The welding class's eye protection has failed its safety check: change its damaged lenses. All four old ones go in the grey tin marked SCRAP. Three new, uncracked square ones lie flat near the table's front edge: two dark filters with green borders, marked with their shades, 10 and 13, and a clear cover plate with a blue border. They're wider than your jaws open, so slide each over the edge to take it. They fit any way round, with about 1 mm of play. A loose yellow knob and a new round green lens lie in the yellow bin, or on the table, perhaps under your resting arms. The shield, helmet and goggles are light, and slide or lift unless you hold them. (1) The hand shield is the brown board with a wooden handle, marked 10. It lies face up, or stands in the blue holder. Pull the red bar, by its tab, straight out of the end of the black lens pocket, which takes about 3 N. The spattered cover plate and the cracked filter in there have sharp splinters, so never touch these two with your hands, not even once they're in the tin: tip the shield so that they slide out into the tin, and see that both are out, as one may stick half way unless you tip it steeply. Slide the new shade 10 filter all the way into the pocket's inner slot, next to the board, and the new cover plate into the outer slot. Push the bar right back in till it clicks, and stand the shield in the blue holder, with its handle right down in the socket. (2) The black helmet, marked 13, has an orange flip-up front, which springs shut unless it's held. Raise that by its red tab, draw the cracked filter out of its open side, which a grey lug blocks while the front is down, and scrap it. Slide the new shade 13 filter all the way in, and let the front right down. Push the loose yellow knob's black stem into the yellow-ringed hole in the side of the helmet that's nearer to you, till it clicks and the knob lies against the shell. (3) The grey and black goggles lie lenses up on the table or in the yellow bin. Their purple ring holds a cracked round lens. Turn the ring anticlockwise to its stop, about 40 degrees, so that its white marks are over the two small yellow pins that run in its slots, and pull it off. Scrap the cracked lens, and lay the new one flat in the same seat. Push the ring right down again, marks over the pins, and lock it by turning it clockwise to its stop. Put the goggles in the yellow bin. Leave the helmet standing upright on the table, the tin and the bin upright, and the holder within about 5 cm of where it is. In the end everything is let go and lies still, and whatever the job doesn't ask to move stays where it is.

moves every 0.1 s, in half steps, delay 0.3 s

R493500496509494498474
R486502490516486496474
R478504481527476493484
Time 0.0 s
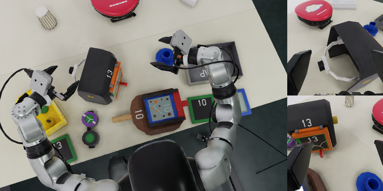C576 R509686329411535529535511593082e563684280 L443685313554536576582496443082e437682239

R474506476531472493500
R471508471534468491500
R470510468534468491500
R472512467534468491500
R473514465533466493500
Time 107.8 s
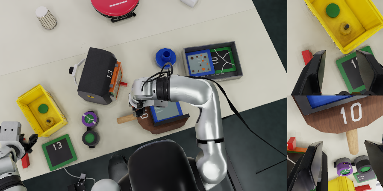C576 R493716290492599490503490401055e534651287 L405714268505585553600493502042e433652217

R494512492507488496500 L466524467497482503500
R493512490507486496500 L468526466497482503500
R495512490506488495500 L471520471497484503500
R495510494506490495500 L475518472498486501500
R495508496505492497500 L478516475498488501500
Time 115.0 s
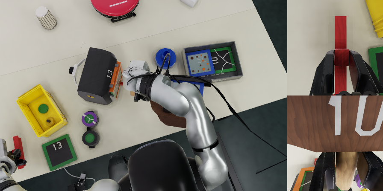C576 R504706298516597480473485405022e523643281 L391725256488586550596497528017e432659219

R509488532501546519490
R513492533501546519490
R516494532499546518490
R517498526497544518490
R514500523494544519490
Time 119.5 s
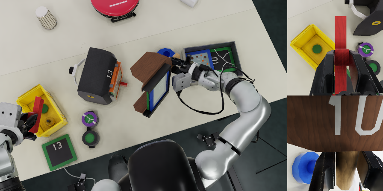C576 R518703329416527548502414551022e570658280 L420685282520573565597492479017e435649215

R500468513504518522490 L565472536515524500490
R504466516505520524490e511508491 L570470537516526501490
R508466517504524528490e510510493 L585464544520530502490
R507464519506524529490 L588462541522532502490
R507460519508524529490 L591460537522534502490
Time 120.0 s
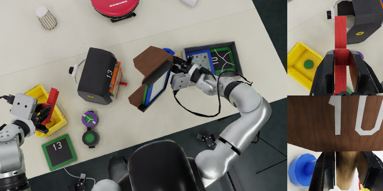C576 R519702331421518559518415550022e571659279 L432682288530568567593495464017e434649217

R512468516509524528490 L588460532522532502490
R513472514509526528490 L590460528522532502490
R515474513509526528490 L591460525524532503490
R515476513507524525490 L586460521522532502490e493516529
R517480511507524525490 L586460519524532503490e493518531
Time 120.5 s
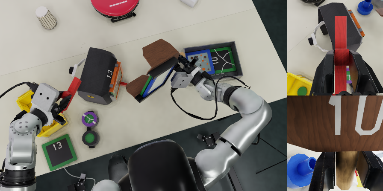C576 R522700333431505573539418542022e572662278 L448676295542561567584501446017e433650220

R518484509507526525490 L589454518526532504490
R519486508507526525490 L581450515527528506490
R519492506507526525490 L582458512524528505490
R519496506507526525490 L583462510524530505490
R518500503505524524490 L583464510524528505490
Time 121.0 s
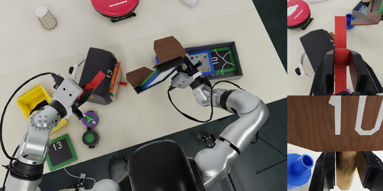C576 R527700335447494584557424531022e571665279 L466671298557552564571509430017e432653226

R520502504506526523490 L581464507524528505490
R516508501506526523490 L586462506526526504490
R513510498506524523490 L584464506526526504490
R512500501505518518490e497528495 L560470503520518502490
R509488505505510512490e506516493 L549472502518516503490
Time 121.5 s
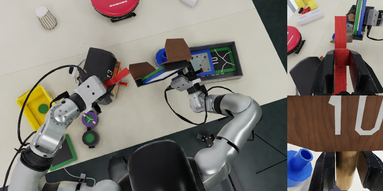C576 R531704334464487592571432518022e569671280 L482666300568545558556520420017e433654234

R502480509506504508490 L546474501516514503490
R496478507507500506490 L551474498516514503490
R494482505505498504490 L540476499514512502490
R495484503505498504490 L536480498512510501490
R497486503 L530482498510508501490
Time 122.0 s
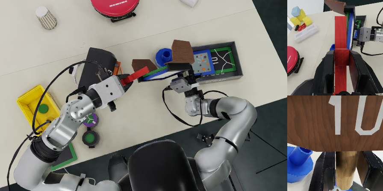C576 R533707334476485596577437510022e569676279 L494662301574540554546529416017e435655242

R497490503 L525482499510508501490
R499494502 L526482497510508501490
L526482497510508501490
Re509506492 L528480498512508501490
Re509508490 L521482498510508501490
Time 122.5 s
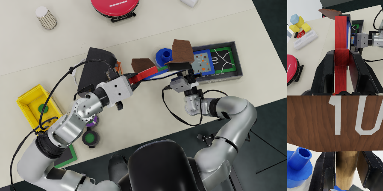C576 R533706334475482595578438509022e569676279 L499661301577538552542532415017e436655245

L515484498508506500490
L511484497508504500490
L511484497506504500490
L511484497506504500490
L511484497506504500490
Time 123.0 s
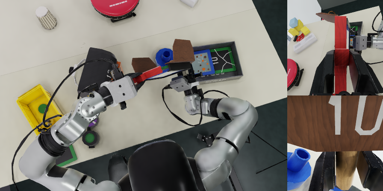C576 R533705334475481595578438508022e570677278 L501660301578537551540534415017e437655247

L507488498506502500490
L504492499
L502496499
hold
hold
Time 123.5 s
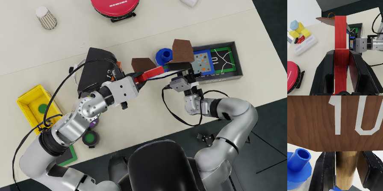C576 R533705334475482595578438508022e570677278 L502659301578536551539535415017e437655247

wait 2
L501504504
L502510507
L503516511501500496490
L500522513
L502518509499500496490
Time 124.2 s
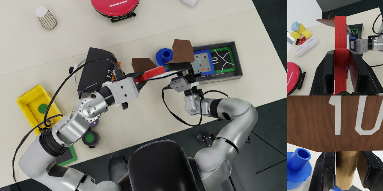C576 R533705334475482595578438508022e570677278 L503658301579535551538537415017e437655247

L504514507
L506516508
L505514506
L504516507
L505518506
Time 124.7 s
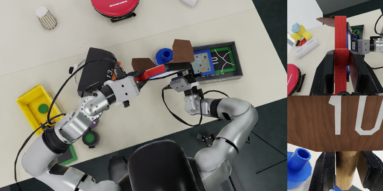C576 R533705334475482595578438508022e570677278 L504661302580532551539537416017e437657248

L505514506
L501510502
L500506500
L498506501
L498506499
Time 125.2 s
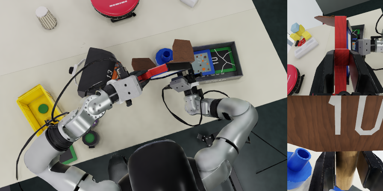C576 R533705334475482595578438508022e570677278 L505663303580532551539537416017e438659250

L498506499
L500504500
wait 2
L502502499
L505502497
L508502494
L510502493
L514500489
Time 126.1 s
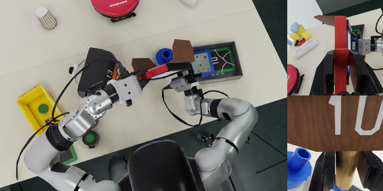C576 R533705334475482595578438508022e570677278 L505663304580532551539537416017e438659250

L514500487
L511502491496504499490
L508502494494508498490
L507502498489512495490
L506502502486516492490
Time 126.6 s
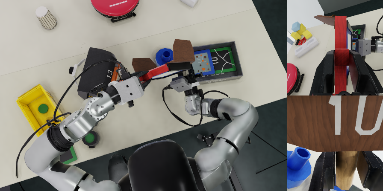C576 R533705334475482595578438508022e570677278 L506663303579533553541536416017e438659250

L505504504484518491490
L505504506484518491490
L505504506484516491490
L505506506484516491490
L503502505488514492490
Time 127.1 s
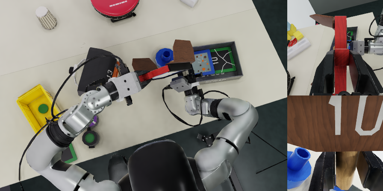C576 R533705334475482595578438508022e570677278 L506664303584533543535527410017e439659251

L505502504492512493490
L503504505497508497490
L503504505
L504508507
L506510508
